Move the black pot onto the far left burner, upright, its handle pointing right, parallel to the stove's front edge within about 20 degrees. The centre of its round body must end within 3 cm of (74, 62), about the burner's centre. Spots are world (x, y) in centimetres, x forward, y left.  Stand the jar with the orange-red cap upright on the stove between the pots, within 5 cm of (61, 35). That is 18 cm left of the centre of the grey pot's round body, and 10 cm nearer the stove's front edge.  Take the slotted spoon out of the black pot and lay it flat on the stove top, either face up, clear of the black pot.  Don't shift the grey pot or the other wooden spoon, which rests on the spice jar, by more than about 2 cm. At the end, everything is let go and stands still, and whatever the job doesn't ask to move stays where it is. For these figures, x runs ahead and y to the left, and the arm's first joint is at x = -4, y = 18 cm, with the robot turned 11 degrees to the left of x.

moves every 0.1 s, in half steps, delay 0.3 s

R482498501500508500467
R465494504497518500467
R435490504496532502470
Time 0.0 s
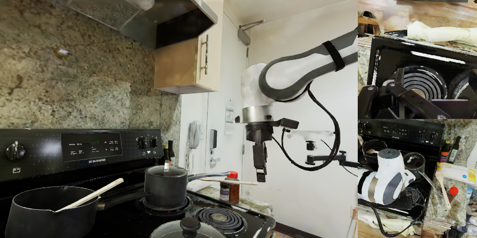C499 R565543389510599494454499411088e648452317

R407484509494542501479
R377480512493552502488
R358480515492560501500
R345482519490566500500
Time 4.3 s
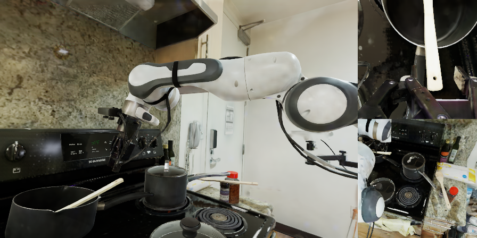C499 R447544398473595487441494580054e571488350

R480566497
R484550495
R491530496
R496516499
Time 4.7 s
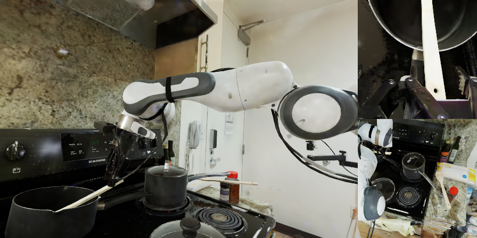C499 R443557399472595488442493581054e569492350

R498506499
hold
hold
R500502500500498503460
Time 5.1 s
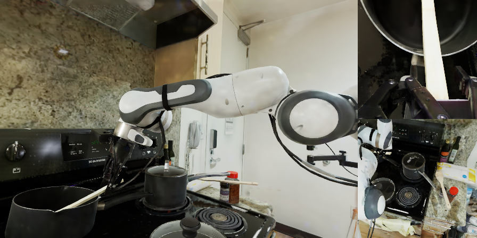C499 R442560398472595488442493581054e568494350

R504502498500498503460
R505502496500498500460
R505500496500498500460
R506496495500498500467
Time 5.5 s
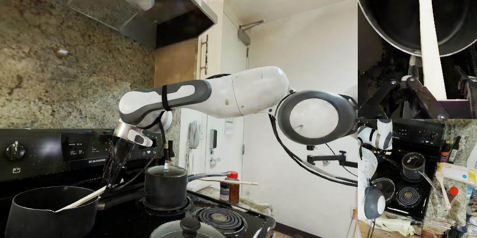C499 R442560399471595489443492582042e568494350

R504494495500498500474
R502496497500498500474
R501498498500498500474
hold
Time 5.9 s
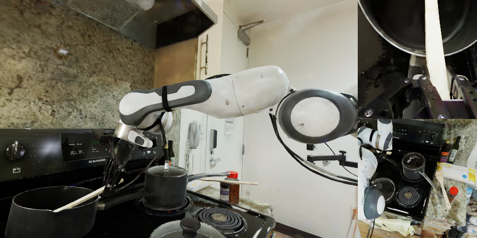C499 R442560399471595489442492581026e568493350

R500500500
R507482508498500503490
R514462515495500506490
R526432526492500511490
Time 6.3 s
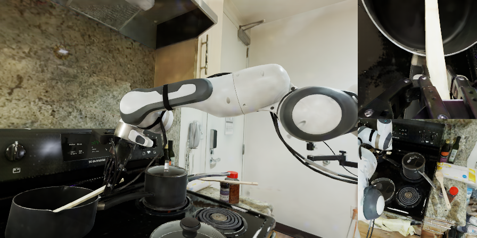C499 R443560398471595489441492581026e569491350

R536408532488502513490
R548388525484498518490
R559378514480494520490
R557412462481472516490
R553448417483452510490
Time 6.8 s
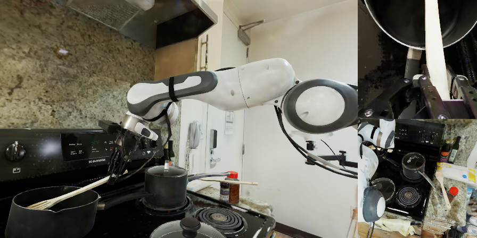C499 R446546403462591485443490581026e575485351

R542488375486438505490
R533510356488432506490
R530522351488430506490
R532522355490430507490
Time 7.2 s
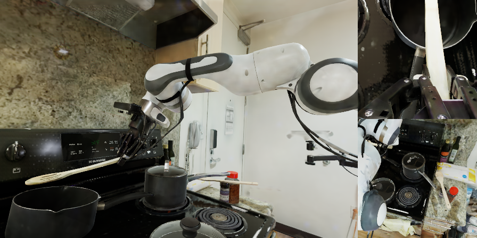C499 R452537396461588472429490570026e581478351

R534528369490430507490
R534536382490432507490
R530566398492450504490
R525592412493468502490
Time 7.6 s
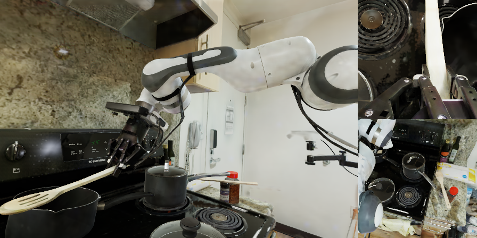C499 R455541372471585456409490540026e582475348

R519618433494484501490
R512634449499494502490
R508626469
R504612481
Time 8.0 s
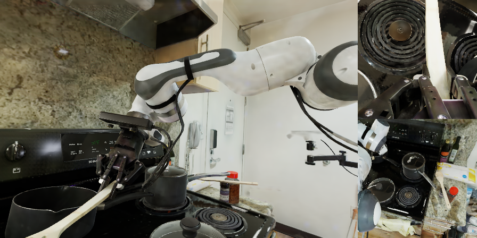C499 R459553356480583447402489519026e581475347

R498586493
R490568503
R487552508
R483544510
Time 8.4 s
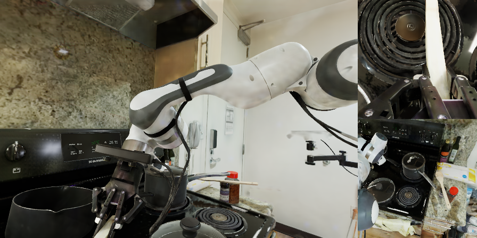C499 R462572350481583447402489518026e580476345

R483530510
R481518509
R481508509
R480504510
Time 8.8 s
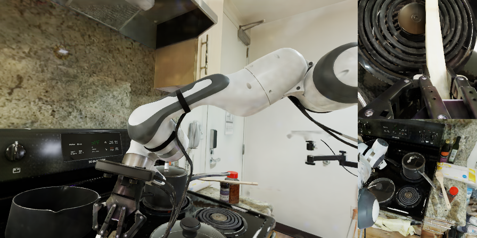C499 R462578350481583448402489518026e579477346

R480504510
R481504509
R484504508
R487502508
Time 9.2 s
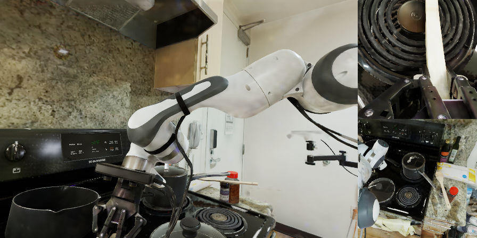C499 R462578350480583448402489518026e579477346

R491500506
R495500504
hold
hold
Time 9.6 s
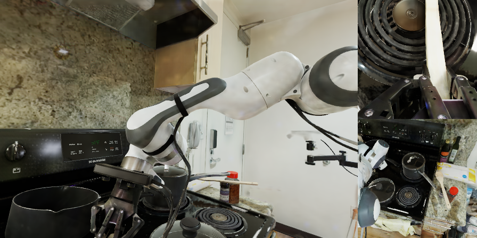C499 R460579351480583447403488519026e578478346

R503498500
R504498498
R505498496
R505498496
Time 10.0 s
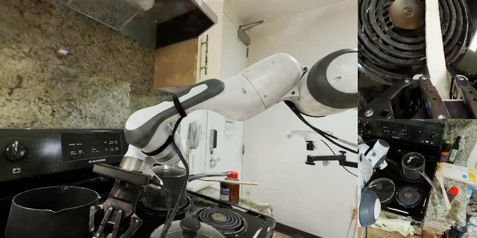C499 R459579351479583448403488519026e577479347

R505498496
R504498498
R504498498
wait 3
R502498501500500500528
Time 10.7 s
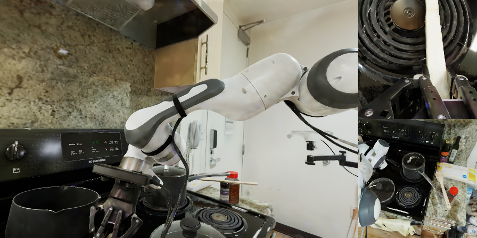C499 R460579351480583447402488519026e577479347

R502496501500500500528
R502476504500500500528
R501456508500500500520
R501424513500502500512
R501400518
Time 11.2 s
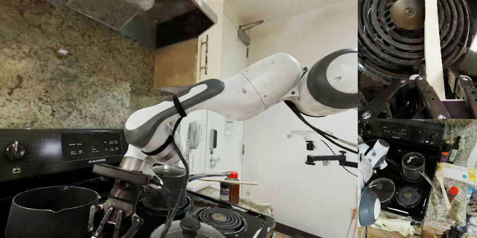C499 R459578351480582447402488518047e578478346

R501382540498504499500
R500376562498506499500
R495406581492526497500
R494440592487544498500
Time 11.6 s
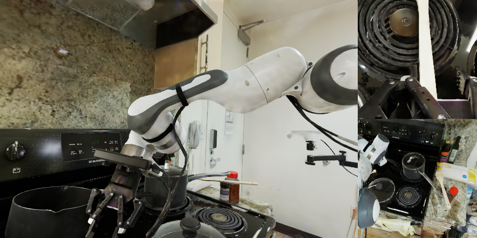C499 R459563354479582446403488519054e580476347

R491478600481558499500
R489500606477564498500
R486514614478568499500
R487522617478570499500
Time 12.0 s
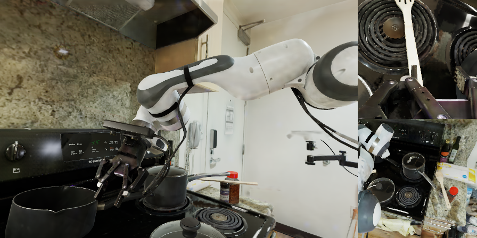C499 R457551365471579446407490535054e583475348

R485526615478570499500
R486528614478568499500
R487528602481562499500
R490528592483556500500
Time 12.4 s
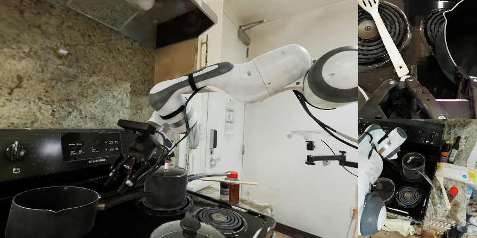C499 R455551382453573450424496565054e585475352

R491526573486546499500
R494524560488538499500
R497522538494526498500
R500520524497516498500
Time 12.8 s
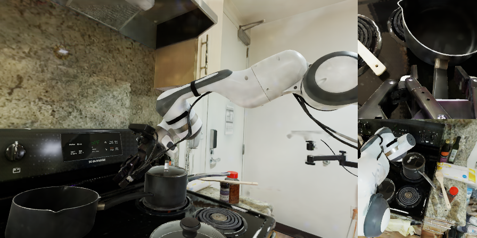C499 R453552397439568458446504584054e585475354

R502518514498510499500
R502518511501508498500
R503518512501508498500
R503518512501508498500
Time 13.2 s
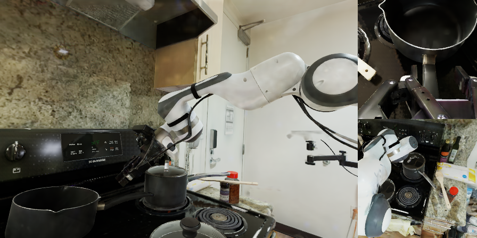C499 R452552399437567460451506587054e585476355

R502518507
R502512504
R500506500
hold
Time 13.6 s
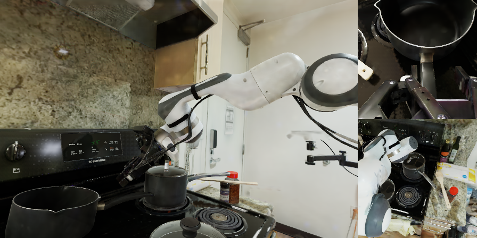C499 R453554401436568463454506589054e585476355

hold
hold
hold
hold
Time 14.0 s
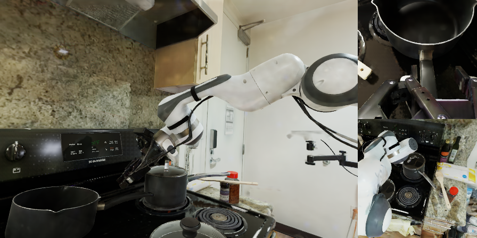C499 R453555400436567463455506589054e585476355

hold
R493514492
R483530485
R472554474
R459574468
R455578467
R451574472
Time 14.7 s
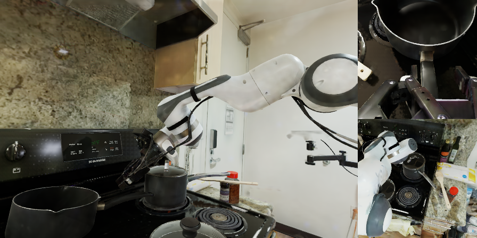C499 R451559398436567463455507589054e584478355

R454556481
R457540488
R465522497
R473508503501498506500
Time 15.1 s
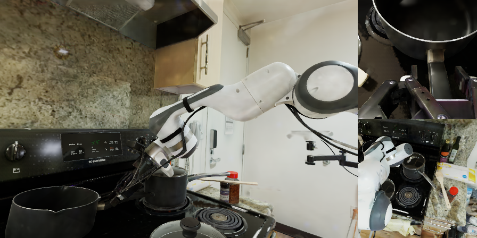C499 R447569393437568463455508589054e580481356

R478500506501498506500
R481498506504498505500
R484498505
R485500504
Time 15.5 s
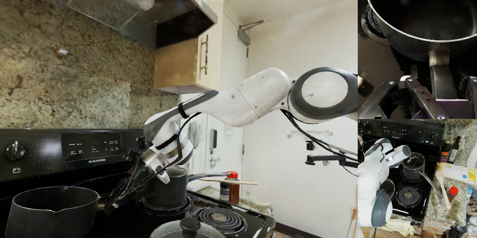C499 R445572393437568462456508589054e578483356

R486502502
R489504502
R493504502
hold
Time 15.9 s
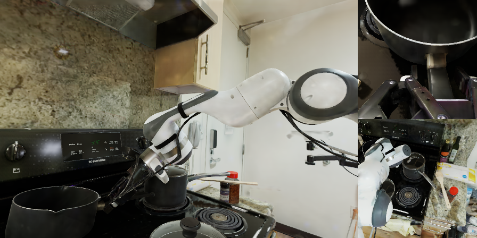C499 R444571393436567463455507589054e578484356

hold
hold
hold
hold
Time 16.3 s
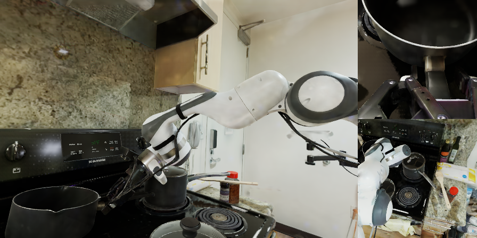C499 R442572393436567463454506589054e577485356

R504498498
R504498498
R504498498
R504498498
R504498498
R504498498498500499460
R504498498498500499460
R504498498498500499460
R504498498498500499460
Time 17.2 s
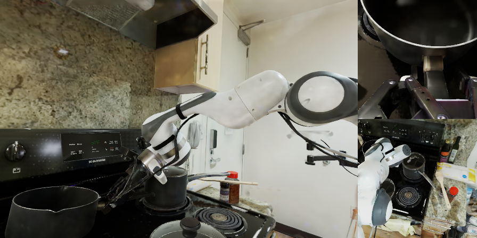C499 R442572393436567463455505589051e577485356

R504498498498500499467
R502498501500502500473
R502498501500502500473
R502498501500502500473
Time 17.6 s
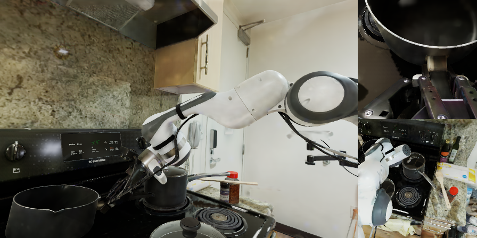C499 R442572393436567463454506589027e577485356

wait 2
R501476498504500498490
R500456497507498498490
R494430488514494495490
R489408477518492493490
R481412461514478495490
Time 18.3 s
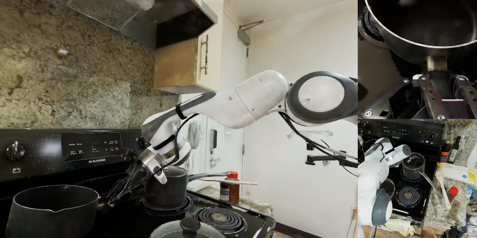C499 R443571393437568463454505589027e577484355

R471420449508466499490
R464440441503456500490
R457458444502452501490
R453482453502456501490
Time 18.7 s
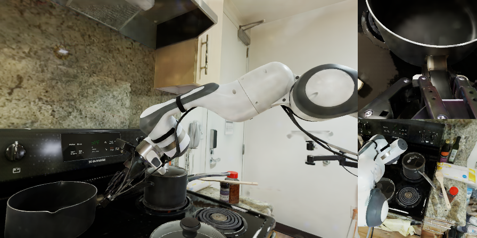C499 R442564389442573464448500585027e577483353

R449504461502460504490
R453518476502470504490
R461526486502480504490
R468520496502486504490
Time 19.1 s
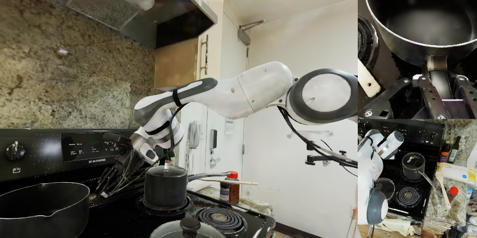C499 R440563380453575454431502573027e574487353

R474512498501490506490
R480504500502492504490
R484502501500492503490
R484502501500492503490
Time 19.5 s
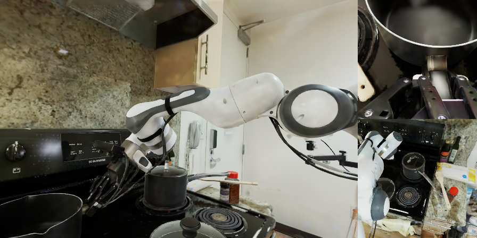C499 R437568379455576453429501570027e571492354

R486502499500492503490
R486502499500492503490
R487502501500492503490
R487502501500494503490
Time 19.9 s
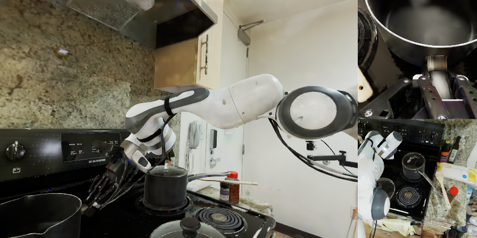C499 R437568379455576453428501570027e570493354

R492502501
R493502502
R498502503
hold
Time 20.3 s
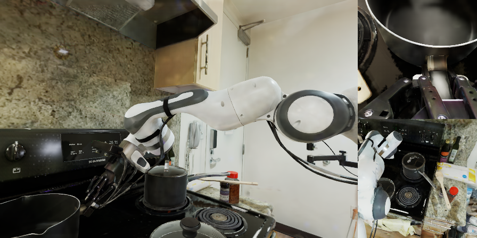C499 R435568378455575451427501568027e569495355

R502500504
R502500504
R503500502
R503500502
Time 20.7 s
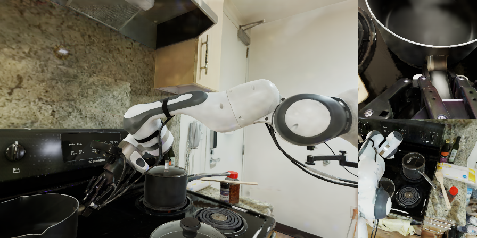C499 R435568378455575451426500567027e569497355

R503500502
R503500502
R503500502
hold
R503500502503500500540
R503500502503500500540
R507480508503500500540
R511456505500500500540
R519420509498500499540
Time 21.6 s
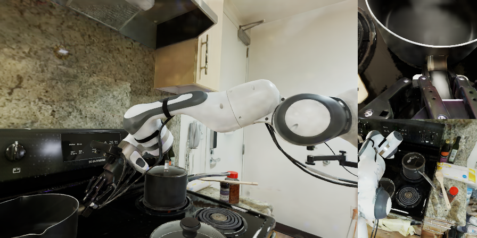C499 R435568379456575452426500567035e569496355

R526392512498500499536
R541364515497500498527
R552348520495500496519
R577352534499498492510
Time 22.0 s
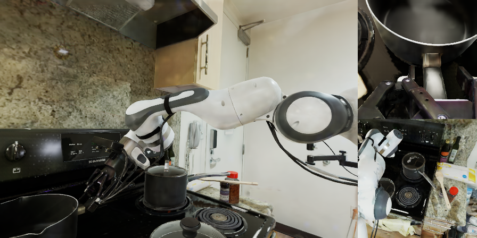C499 R435561381454576453426497567069e571493355

R599366545504494488500
R624404558513488482500
R639434567520484480500
R648466568524480478500
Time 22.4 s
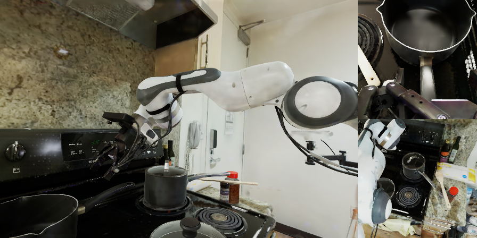C499 R444540388455577454425496566088e576486356

R654488568525478479500
R659500567524478480500
R663502565524478480500
R667500563523478479500
